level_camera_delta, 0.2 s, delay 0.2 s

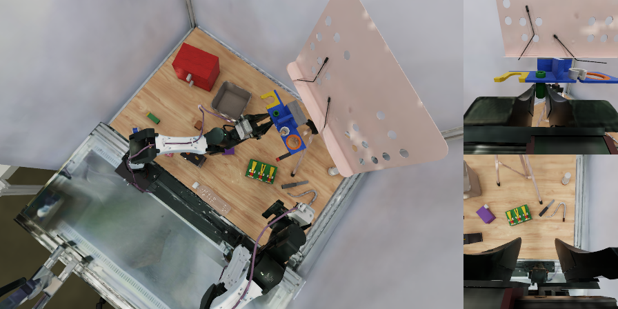R 195 799 -82, 44 67 60, 81 1 -59, 76. L 153 721 244, 80 -46 38, 43 0 -90, 19. Camera 1087, 1 99 15, 100 -1 0

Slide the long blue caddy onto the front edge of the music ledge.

R500500500500500500499 L504497498500503499481
